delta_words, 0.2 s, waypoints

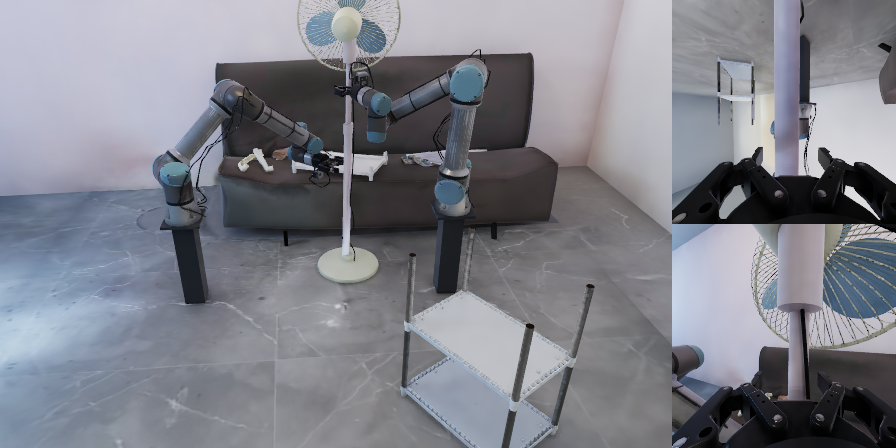R 28 618 2282, -45 0 89, 89 0 45, 88. L 25 996 2289, 80 0 -60, 60 0 80, 87. Camera 1205, -1 49 87, 100 2 0

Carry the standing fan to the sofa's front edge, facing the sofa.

R right 26 up 1 near 50 tipaway 0 close 1 L left 46 away 34 tipaway 0 open 1
